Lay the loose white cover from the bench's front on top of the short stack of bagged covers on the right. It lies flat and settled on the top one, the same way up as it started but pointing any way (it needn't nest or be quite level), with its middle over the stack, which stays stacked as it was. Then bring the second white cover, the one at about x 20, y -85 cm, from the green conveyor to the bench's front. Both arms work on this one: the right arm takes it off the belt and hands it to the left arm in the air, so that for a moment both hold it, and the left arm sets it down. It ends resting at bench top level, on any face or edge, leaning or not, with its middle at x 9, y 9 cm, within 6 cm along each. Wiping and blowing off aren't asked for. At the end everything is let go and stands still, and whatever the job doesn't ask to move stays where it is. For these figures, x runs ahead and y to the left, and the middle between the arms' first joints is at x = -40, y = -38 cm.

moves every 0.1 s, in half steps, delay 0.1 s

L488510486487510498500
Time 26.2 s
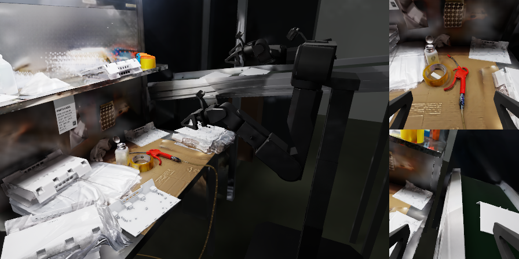C523 R545548610415534540531471591099e626541649 L493602514417536542545500589099e585627453

L479518476475520496500
L462522456466520498495
L456518456466520498495
L460520461468522496494
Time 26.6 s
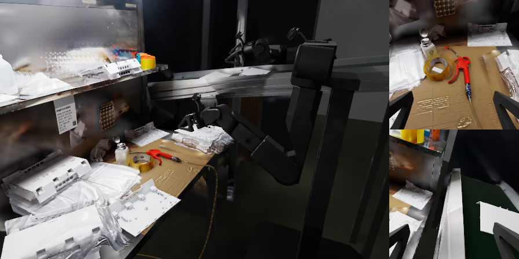C523 R545548610415534540531471591099e626541649 L490606510426547547558511581096e578622443

L462522459468522496500
L460524458468522496495
L461522462468522496500
L461524462466522495495
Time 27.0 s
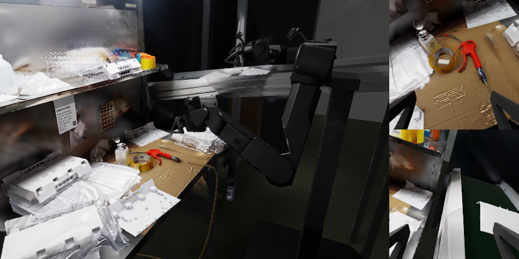C523 R545548610415534540531471591099e626541649 L484611503436560548572525565089e567613430

L465526467468522494500
L463526464468522494495
L465526464468522494500
L462526459466520495495
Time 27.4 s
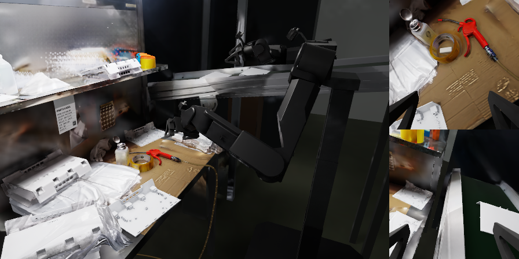C523 R545548610415534540531471591099e626541649 L479615496447573543583534545083e556603422

L464526462468522494500
L464526462469522492495
L463526461469522492500
L463526461468522494495
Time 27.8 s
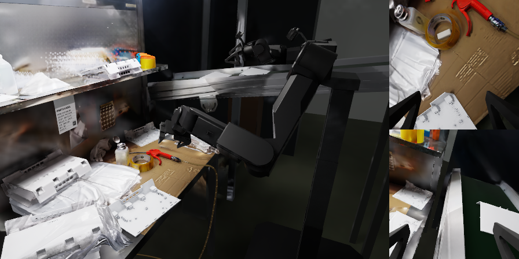C523 R545548610415534540531471591099e626541649 L473620490457583534590538521078e546592419

L463526461468520494500
L464526459469520495494
L463526458468522494500
L466524458469520492495
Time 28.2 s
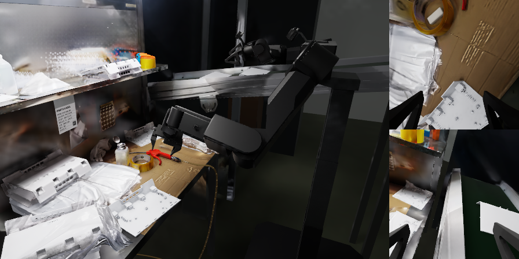C523 R545548610415534540531471591099e626541649 L467625483465591522593536497071e537584420

L463522458469520492500
L466524458468520494495
L467526462469520492500
L468530467471522491494
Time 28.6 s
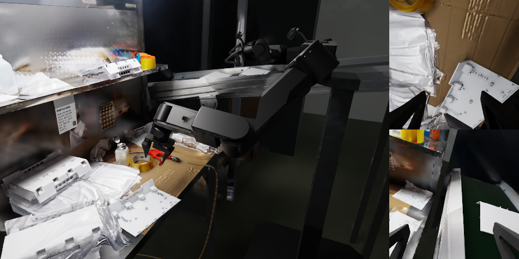C523 R545548610415534540531471591099e626541649 L460630474471595506592530474065e528575425

L467534465471522491500e448432538
L468540467471522491493e449432548
L466538455468520494495
L477532464478512493500
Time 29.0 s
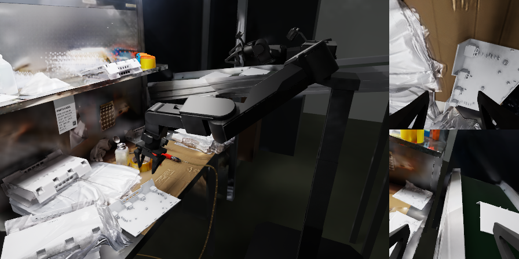C523 R545548610415534540531471591099e626541649 L453636466475596491587519454057e520564432

L483528483482512495495
L485524495486510496495
L483518493487508498500
L486514493490506498500
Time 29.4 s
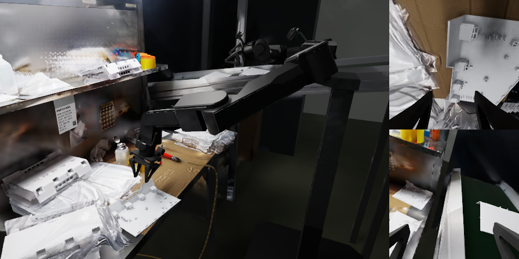C523 R545548610415534540531471591099e626541649 L449642460477596482584510447051e516560438

L490510495493506498500
L489508499494506500500
L490508501494506500500
L490508504494504500500
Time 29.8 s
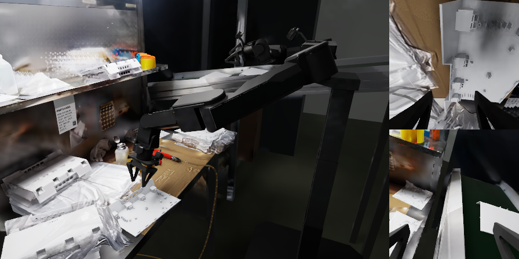C523 R545548610415534540531471591099e626541649 L448644457477595479582507444051e514559442

L490508504493506498500
L491502508494504500500
L495498510
L496498514
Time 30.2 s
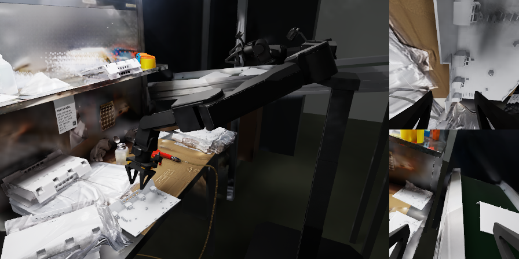C523 R545548610415534540531471591099e626541649 L446646456477594476581505442051e513559445

L498498513
L498498513
L498498515
L496498514
L498498510
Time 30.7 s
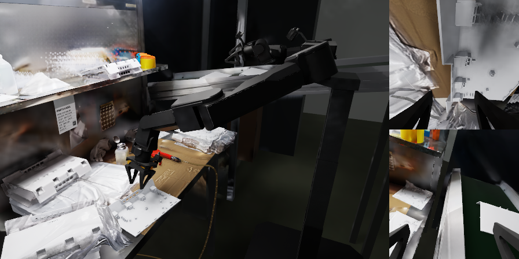C523 R545548610415534540531471591099e626541649 L446646457477594476581505442051e513559446

hold
hold
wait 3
L498520501506502495495
L497540503511504491495
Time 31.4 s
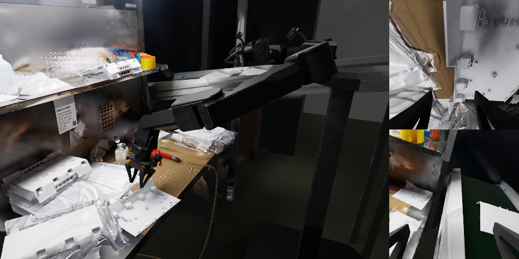C523 R545548610415534540531471591099e626541649 L446646458477595478580506441050e513559447

L499546498505502493494
L499544498503500495500
L503538495502500496495
L508538485
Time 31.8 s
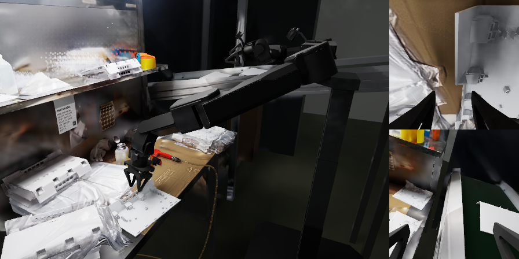C523 R545548610415534540531471591099e626541649 L444652460480597485579507439042e512561454

L511528488497498497489
L509516492497498497491
L506508500499500498495
L504508502
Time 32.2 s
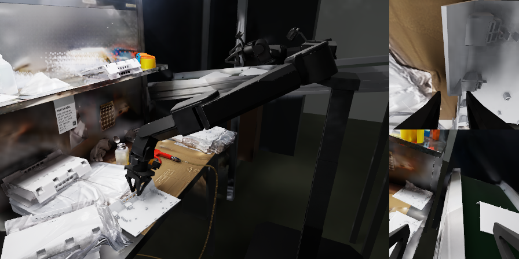C523 R545548610415534540531471591099e626541649 L444655458481597484580506440030e512563457

L505508503
L505508503
L506506500500502500470
L504506502500502500470
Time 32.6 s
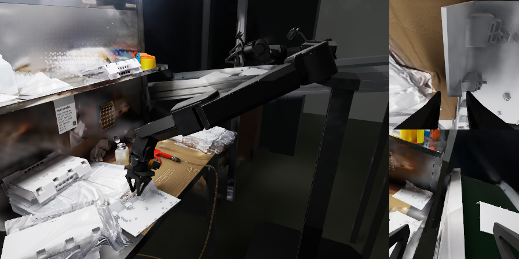C523 R545548610415534540531471591099e626541649 L444656458481597483580506440024e512563458

L504504502502500499483
L504504502502500499488
L502502499502500499488
L502502499502500499488
